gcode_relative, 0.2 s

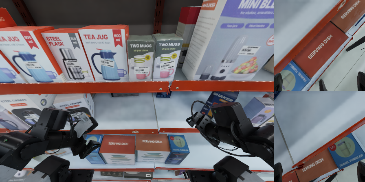R 181 -258 453, 64 11 -76, -45 -74 -49, 89. L 137 213 432, 43 -48 -77, -73 -69 2, 90. Camera -76 12 883, 77 1 -64, 1 -100 -1

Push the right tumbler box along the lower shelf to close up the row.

M2
